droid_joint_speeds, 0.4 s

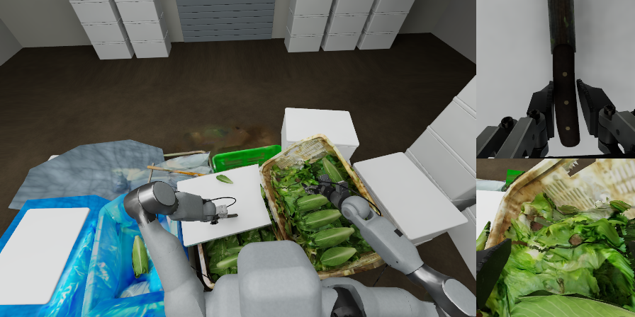R joints -91 6 58 119 90 -33 11, 541 -316 670, 79 23 -57, 29 -96 1, 100. L joints -62 -69 134 -110 -79 17 1, 467 189 442, 29 -4 -96, -95 -8 -29, 21. Camera -46 71 1622, 62 -2 -78, -5 -100 -1

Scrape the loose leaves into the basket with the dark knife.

[0.00, 0.00, 0.00, 0.00, 0.00, 0.00, 0.00, 0.00, 0.25, -0.03, -0.07, 0.72, 0.56, -0.35, 0.28, 1.00]
